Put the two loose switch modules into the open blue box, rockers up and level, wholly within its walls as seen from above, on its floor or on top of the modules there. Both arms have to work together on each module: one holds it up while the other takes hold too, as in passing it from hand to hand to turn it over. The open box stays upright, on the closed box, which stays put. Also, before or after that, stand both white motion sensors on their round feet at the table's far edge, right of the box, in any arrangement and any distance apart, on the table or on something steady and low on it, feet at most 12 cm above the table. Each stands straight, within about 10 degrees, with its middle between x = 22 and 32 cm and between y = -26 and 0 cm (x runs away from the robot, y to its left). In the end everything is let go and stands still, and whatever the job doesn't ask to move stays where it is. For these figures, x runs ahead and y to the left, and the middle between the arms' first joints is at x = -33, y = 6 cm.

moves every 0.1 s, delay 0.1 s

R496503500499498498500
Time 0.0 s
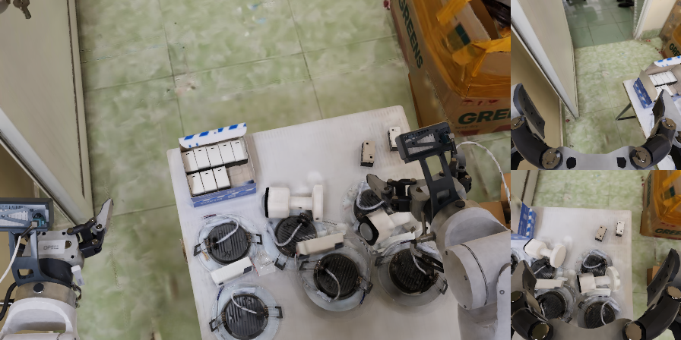C568 R552724347479561576595496530127e586721227 L429713332495527596600502504126e440707189

R493506500497495497500
R484512501494490493490
R478516502492486490490
R470521503489481487484
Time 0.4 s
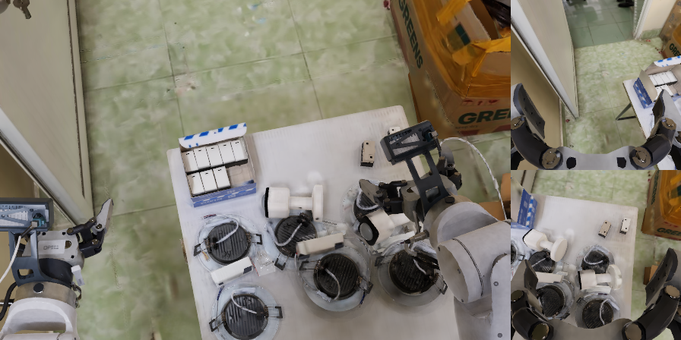C568 R547728346476567570591491540121e587721231 L429713332495527596600502504126e440707189

R466525503487478485489
R464526504487477484484
R463526504487477484489e504487553
R463525504487477484483e501483555
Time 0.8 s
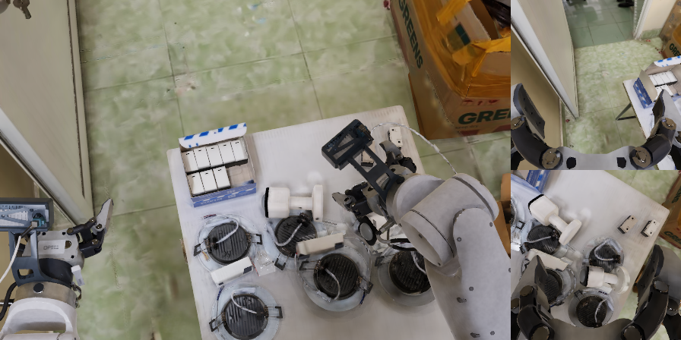C568 R534740344474583549572483568102e588718248 L429713332495527596600502504126e440707189

R465526505487477483488
R464526504487477484484
R465526504486477483489e498456567
R472527506487477482486e483456561
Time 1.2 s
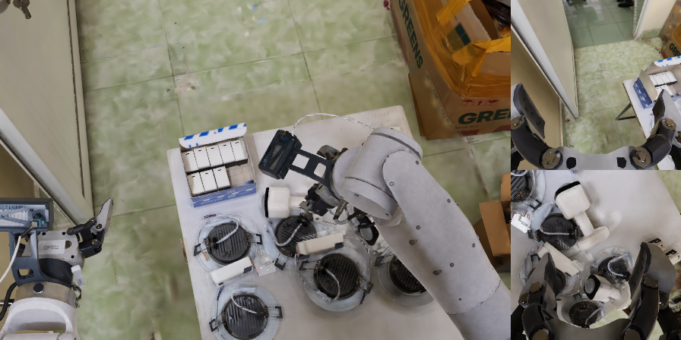C568 R518751342481595523541486590083e585709270 L429713332495527596600502504126e440707189

R475528508489477482491
R477526505490481485492
R480524502490485488500e454471525
R491518502493490491500e469474519
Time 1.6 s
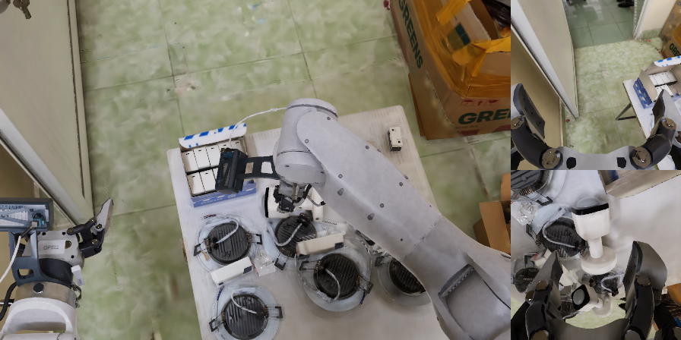C568 R509763341498600505509495599070e572696286 L429713332495527596600502504126e440707189

R499511504497494493500
R501506503499497497500
R499502501
hold
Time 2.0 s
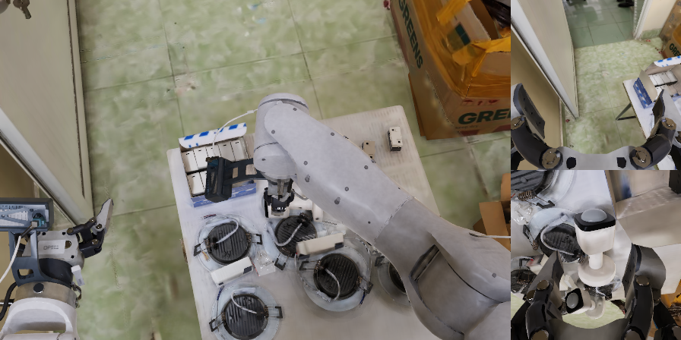C568 R507767341505600500501500600069e563690290 L429713332495527596600502504126e440707189

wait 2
R501504500
R501509500499499500500
R500517498498499501494
R501522498498499501494e494495502
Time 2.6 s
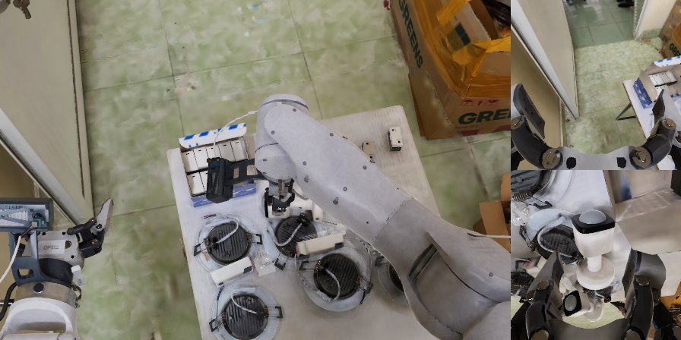C568 R507769342505600500500500600068e562690290 L429713332495527596600502504126e440707189

R502522498499500500495e494495502
R504519500
R501513500
R500508499
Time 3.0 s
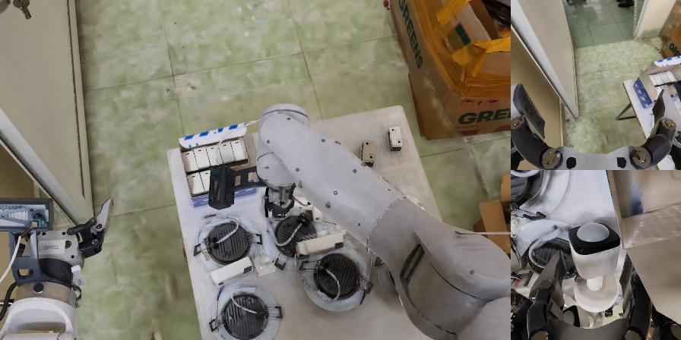C568 R508777341504600499500501600063e560689290 L429713332495527596600502504126e440707189

R500504499500500500462
R500502499500499500462
R500501499500499500474
R500501499500500500474
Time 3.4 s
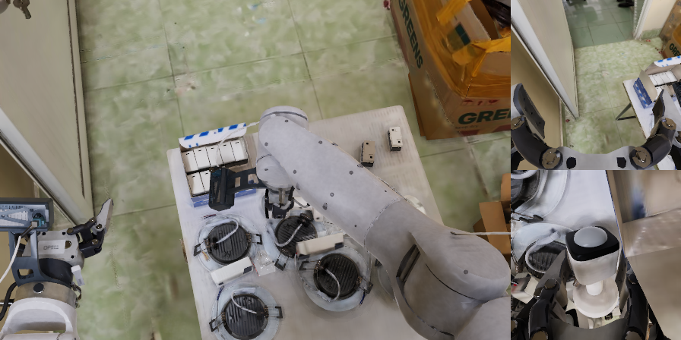C568 R508778341504600499499501600052e559689290 L429713332495527596600502504126e440707189

R500501499500500500473
R500496499500501500490
R500490499501501501490
R499480502503504504490
R499473503505506507490e536498505
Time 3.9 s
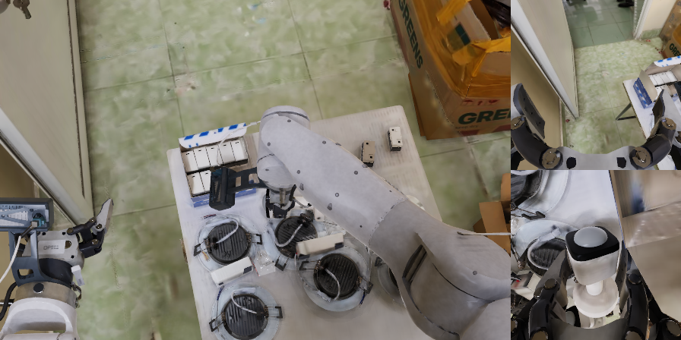C568 R508776341504600500501500600052e563689290 L429713332495527596600502504126e440707189

R500472508509509511490e546499502
R504474515512512513490
R504483518515516517490
R504491520516518520490
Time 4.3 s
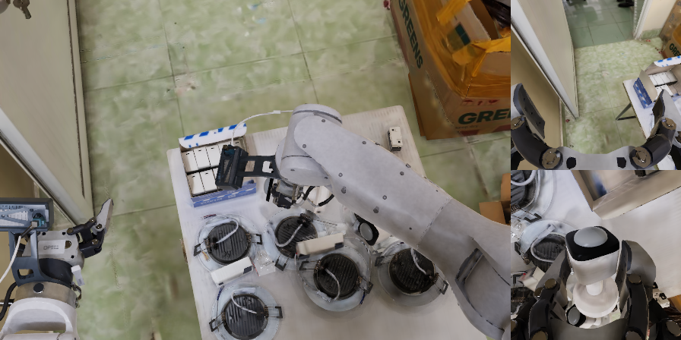C568 R507766347488598514519488597052e579691290 L429713332495527596600502504126e440707189

R506495519516519520490
R507495520516519520490
R506495520517519520490
R508496520517520520490
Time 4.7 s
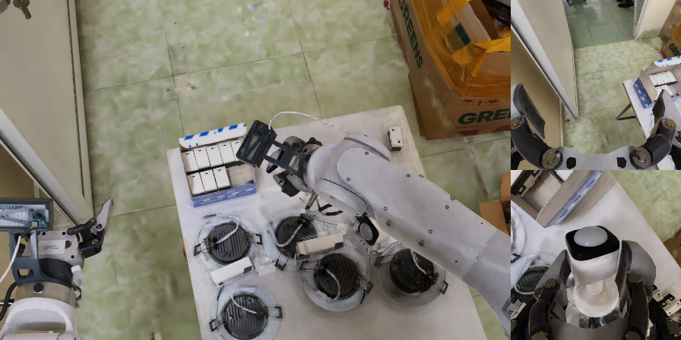C568 R508763358468584543550477583052e594697282 L429713332495527596600502504126e440707189

R508497519516520521490
R508497520516520521490
R509498521516520520490
R509499521516520520490
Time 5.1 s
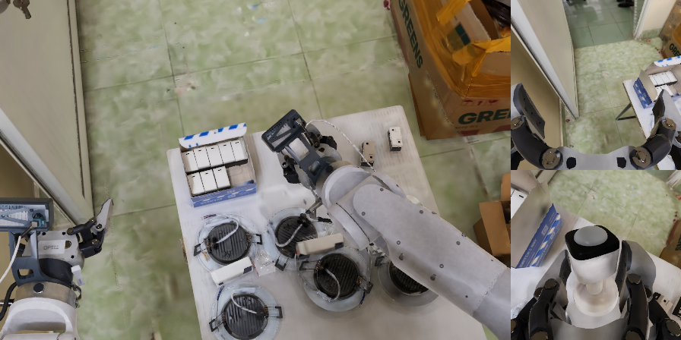C568 R510758369462559571578480559052e596705272 L429713332495527596600502504126e440707189

R509501519514519519490
R509503517513518518490
R507506513509514513490
R506510509506510509490
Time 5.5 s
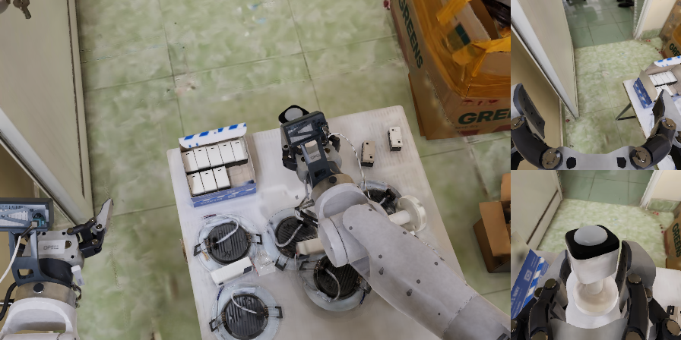C568 R513756378469533589594493535052e588712265 L429713332495527596600502504126e440707189

R504509506503505504490
R502508502
R501503501
hold
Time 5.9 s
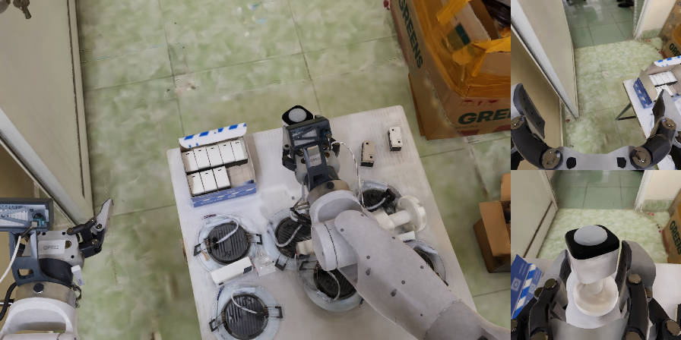C568 R514759380473528592596497528052e582714264 L429713332495527596600502504126e440707189

R500498502
R500498502
R500498502e496502498
R500498501
hold
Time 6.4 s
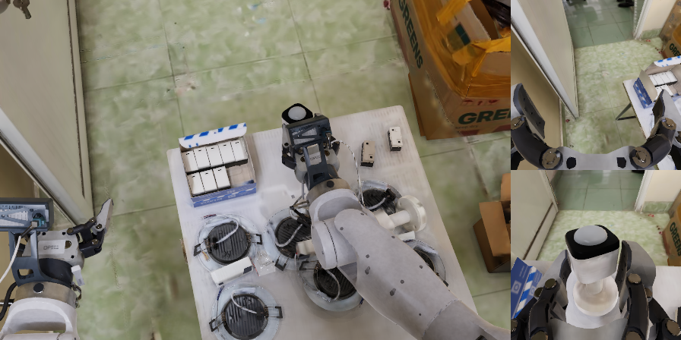C568 R514759381473527592596497528052e581714264 L429713332495527596600502504126e440707189

hold
hold
hold
hold
hold
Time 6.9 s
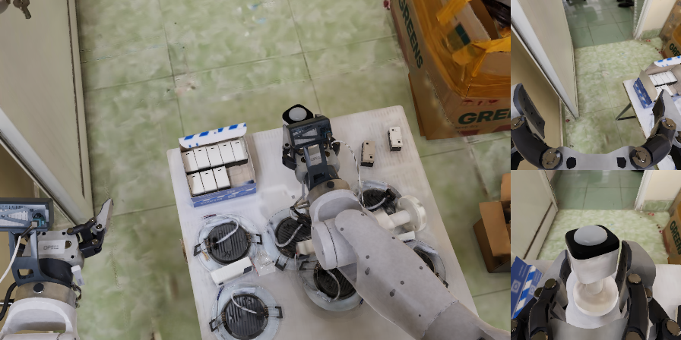C568 R514759381474528592596498528052e581714264 L429713332495527596600502504126e440707189

hold
hold
R500504500500500501509
R502509500
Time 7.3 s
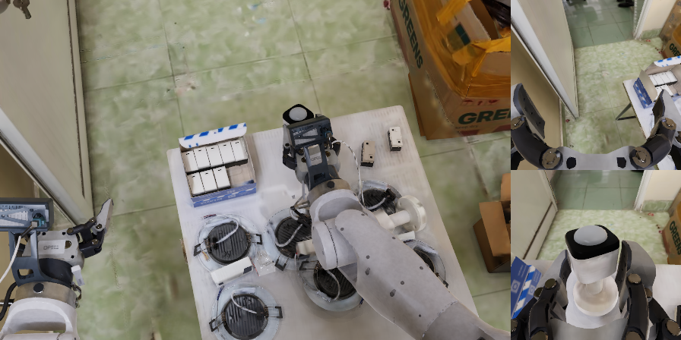C568 R514759381473528592596498528052e581714264 L429713332495527596600502504126e440707189

R503508500
R504505501
R504505498
R504506496
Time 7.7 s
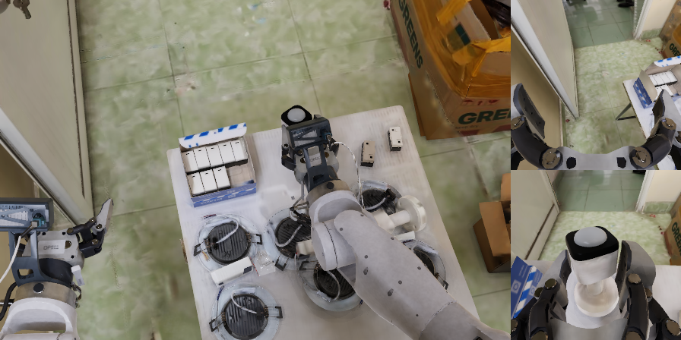C568 R514760381473526593596498529051e580714264 L429713332495527596600502504126e440707189

R505507492
R506508489
R506509487
R506509487
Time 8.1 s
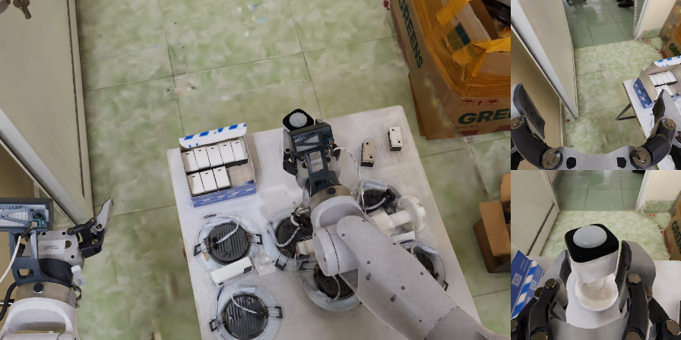C568 R514760378473526593596499529051e581715262 L429713332495527596600502504126e440707189

R505507490
R505506492
R503505495
R502504498
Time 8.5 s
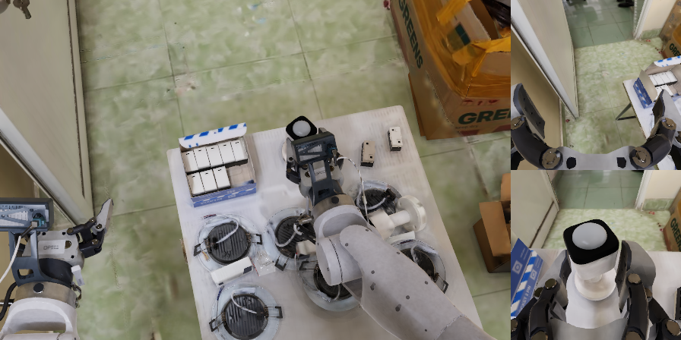C568 R516762375473527593596498528051e583716259 L429713332495527596600502504126e440707189

R501503499
R502503499
R501502499
R501502499
R501502499
R501502499
R501502500
hold
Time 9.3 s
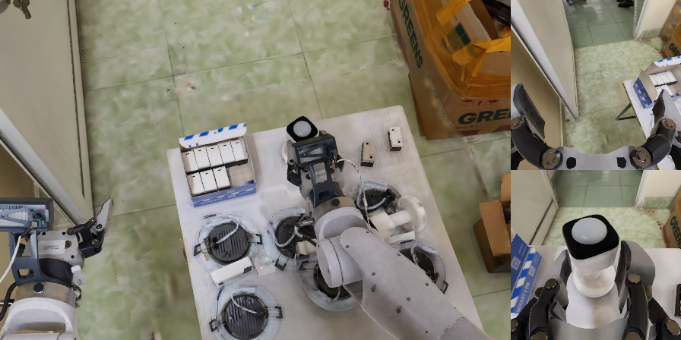C568 R516763374473527592596498528051e584716259 L429713332495527596600502504126e440707189

hold
hold
hold
R500499501500500500525
R500499500500500500525
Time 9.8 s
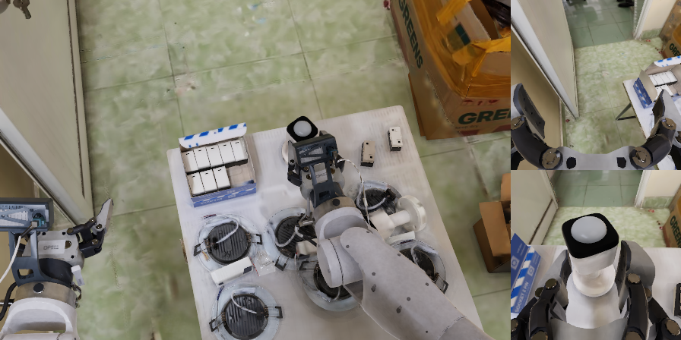C568 R516763375473528592596498528054e584716259 L429713332495527596600502504126e440707189

R500500500500500500517
hold
hold
hold
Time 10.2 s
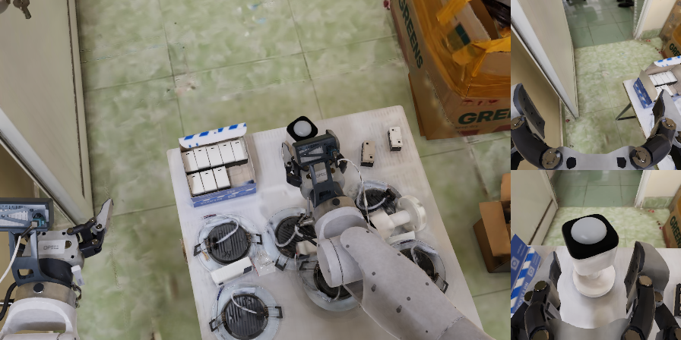C568 R516763375473528592596498528075e584716259 L429713332495527596600502504126e440707189

hold
R501498496
R502495493
R505490485499501500500
R507487479498501500500
R513481475495503500500
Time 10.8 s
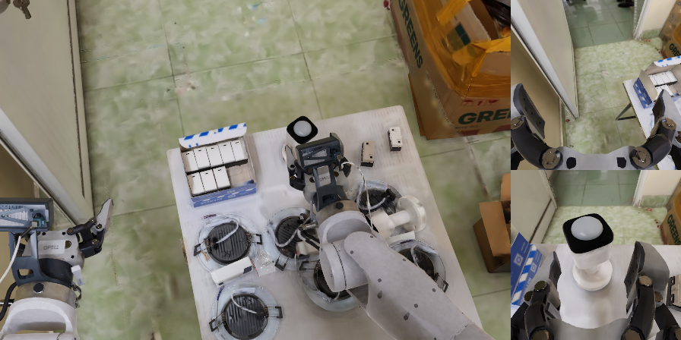C568 R518760371475529592596498527075e588716256 L429713332495527596600502504126e440707189

R520477473492504499500
R525479481488507500494
R529486488484509500494
R531497500481511500486
